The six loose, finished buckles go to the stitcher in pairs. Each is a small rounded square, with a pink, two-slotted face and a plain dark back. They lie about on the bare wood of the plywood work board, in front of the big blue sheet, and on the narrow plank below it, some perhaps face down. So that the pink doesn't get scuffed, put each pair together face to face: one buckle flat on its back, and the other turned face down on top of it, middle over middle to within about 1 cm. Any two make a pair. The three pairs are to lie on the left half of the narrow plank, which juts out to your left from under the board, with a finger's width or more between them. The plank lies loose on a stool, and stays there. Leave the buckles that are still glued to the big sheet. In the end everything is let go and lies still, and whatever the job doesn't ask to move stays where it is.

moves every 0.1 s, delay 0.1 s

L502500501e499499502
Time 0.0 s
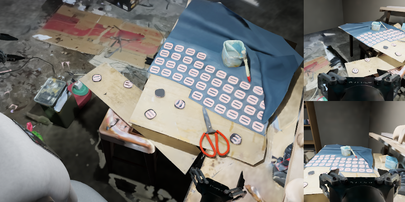C556 R552683323544528585589501454103e456693201 L386682431574556538546500411104e297655319

L506500503500501500500e498498508
L513499506499503499500e496495517
L520500510499504499500e495492526
L526501513499505499500e495490534
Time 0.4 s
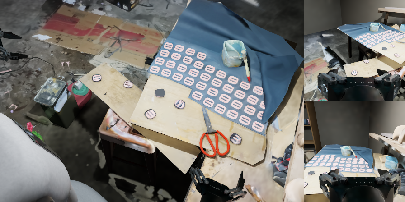C556 R552683323544528585589501454103e456693201 L391681434576555535543500410104e296653327

L533502514498506499500e496488541
L538503515497507499500e498485548
L543505515497507499500e502483554
L548508515496507500500e506481558
